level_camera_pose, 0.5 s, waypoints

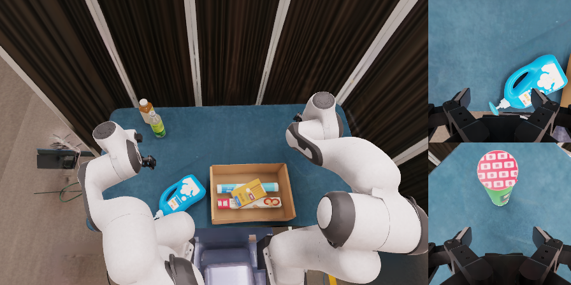R 415 960 574, 19 96 23, 73 2 -69, 85. L -309 939 378, 6 100 3, 99 -6 8, 85. Camera 1205, -1 88 47, 100 1 0
R604740394519596523573502431085 L423735344506600503599494508085

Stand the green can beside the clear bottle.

R612735404525591533578501437085 L404729340502600501595498531085
